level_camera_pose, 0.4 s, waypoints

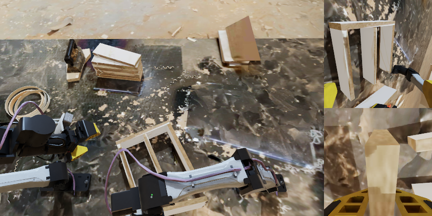R -45 720 37, -6 98 -17, -22 15 96, 16. L -242 594 237, 65 68 34, 61 -73 31, 93. Camera 859, -1 85 52, 100 1 0
R489680259494598483478515596016 L440648309565568534561427531093

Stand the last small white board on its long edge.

R491690266500600498465502594000 L440648309565568534561427531094
